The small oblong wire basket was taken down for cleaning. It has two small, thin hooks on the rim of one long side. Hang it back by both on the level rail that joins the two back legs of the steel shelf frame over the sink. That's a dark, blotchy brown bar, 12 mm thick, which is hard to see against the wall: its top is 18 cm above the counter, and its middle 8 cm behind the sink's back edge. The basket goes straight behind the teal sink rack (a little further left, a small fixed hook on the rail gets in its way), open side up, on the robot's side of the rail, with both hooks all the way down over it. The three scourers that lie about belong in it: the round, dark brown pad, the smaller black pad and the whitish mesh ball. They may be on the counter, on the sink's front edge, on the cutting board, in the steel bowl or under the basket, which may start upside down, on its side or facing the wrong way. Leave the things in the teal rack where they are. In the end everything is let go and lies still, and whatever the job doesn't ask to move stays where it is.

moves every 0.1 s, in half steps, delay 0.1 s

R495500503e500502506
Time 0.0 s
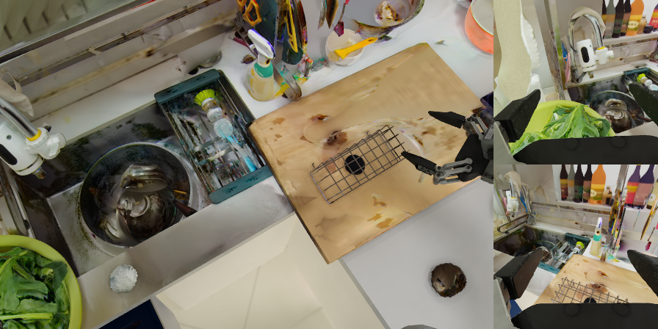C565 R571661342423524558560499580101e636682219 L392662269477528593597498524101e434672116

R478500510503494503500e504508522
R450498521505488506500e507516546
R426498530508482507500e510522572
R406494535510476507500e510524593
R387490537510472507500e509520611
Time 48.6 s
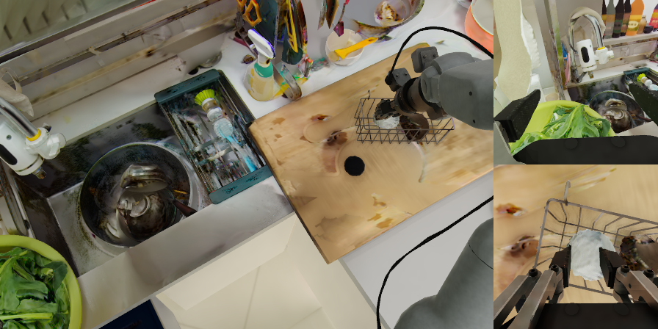C565 R583725385495595531598499520034e581584300 L392662269477528593597498524100e434672116

R499540502
R498520506
R502510507502502501516
R503504503502502501516e517506499
R503500505502500501514e516504496
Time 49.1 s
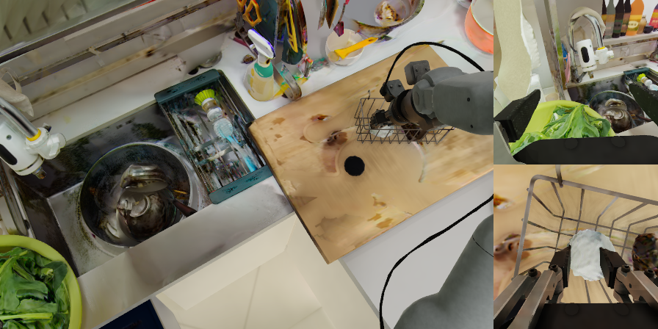C565 R583731384494595531598500520039e586588303 L392662269477528593597498524100e434672116

R499498504
hold
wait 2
R499468502
R499436502
R501418504
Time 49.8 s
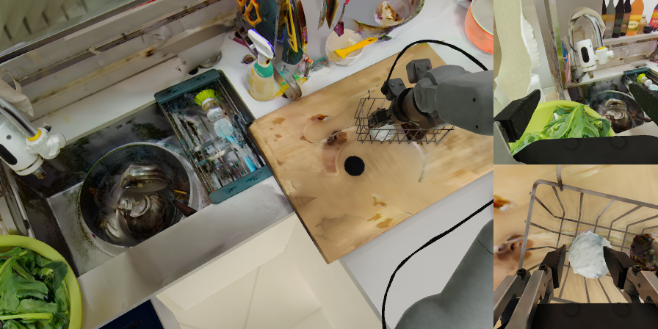C565 R583725385493595531598500520048e587586300 L392662269477528593597498524100e434672116

R502420501
R502422499500500500539
R502420499500500500539
R505450504501500498529
R505480506502500499510
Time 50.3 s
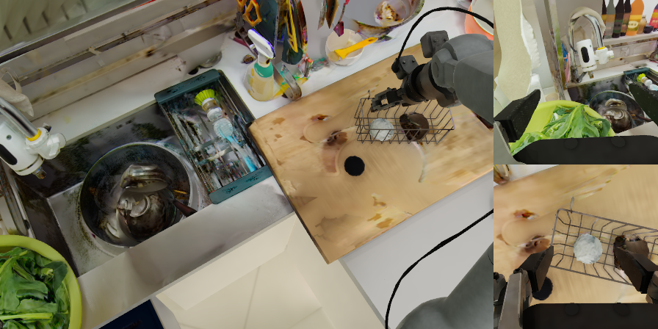C565 R582708385493595531598501520081e585578292 L392662269477528593597498524100e434672116

hold
R503502497
R503502497
R503502497
hold
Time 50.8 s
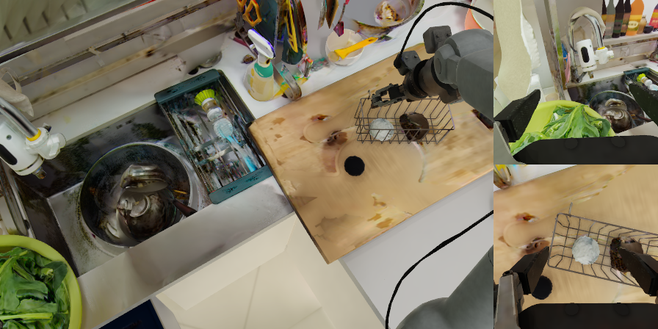C565 R583707385493595531598500520087e584577290 L392662269477528593597498524100e434672116

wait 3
R492508485499496498500e495496496
R469528445497482495500e485488487
R443548391495466496500e476478476
R424560350490458499500e470472468
R428556343489460501500e474476469
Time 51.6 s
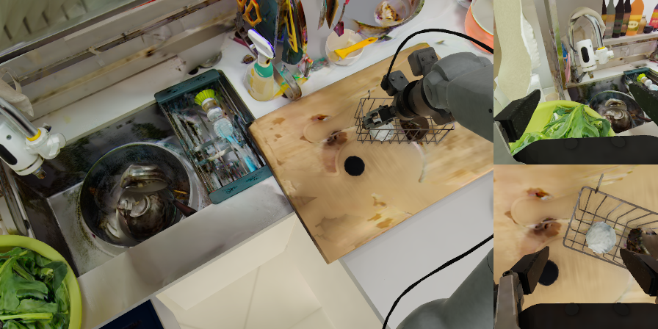C565 R573715368490595528592498540087e582575287 L392662269477528593597498524100e434672116

R447536384491472502500e482482478
R477516443496490501500e491492489
R495502488
hold
hold
